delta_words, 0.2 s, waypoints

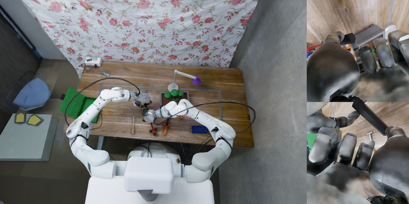R -50 1241 527, -7 91 41, 96 -4 26, 34, tips 29 -136 246, 29 -181 245, 29 -143 144, 51 -139 138, 63 -148 117. L -74 1232 603, -4 99 12, 88 -3 47, 18, tips -41 155 227, -40 183 227, -14 157 133, 6 159 130, 24 168 117. Camera 1392, -1 89 46, 100 1 0

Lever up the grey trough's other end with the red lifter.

R left 1 down 15 away 11 tipaway 0 open 3t500499500i500500500l500500500 L right 1 up 1 tipaway 0 close 18t500500500
